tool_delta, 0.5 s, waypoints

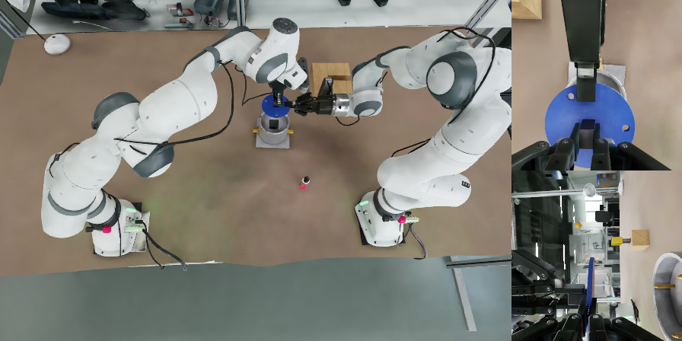R 132 942 639, -100 0 0, 0 100 0, 6. L 85 919 635, 0 100 -1, 4 -1 -100, 17. Camera 1160, 1 93 36, 100 -1 0

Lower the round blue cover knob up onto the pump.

R500500501500500500534 L500500499500500500484
